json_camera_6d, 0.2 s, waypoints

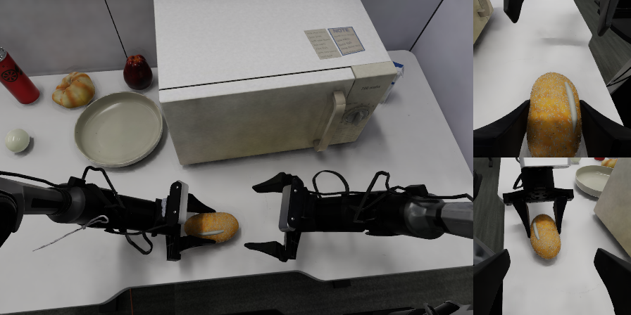R 36 109 607, -84 12 53, 15 -89 43, 100. L -57 139 662, 82 25 51, 3 88 -48, 54. Camera 686, 0 -47 -88
{"right": {"position": [0.036, 0.109, 0.607], "rotation": [-0.526, -0.438, -0.729, 0.146, -0.891, 0.430], "gripper": 0.100}, "left": {"position": [-0.057, 0.139, 0.662], "rotation": [0.572, -0.405, -0.713, 0.026, 0.878, -0.478], "gripper": 0.054}}

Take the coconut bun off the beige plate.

{"right": {"position": [0.030, 0.112, 0.614], "rotation": [-0.516, -0.432, -0.739, 0.081, -0.884, 0.460], "gripper": 0.100}, "left": {"position": [-0.052, 0.142, 0.667], "rotation": [0.561, -0.410, -0.719, 0.025, 0.877, -0.480], "gripper": 0.052}}
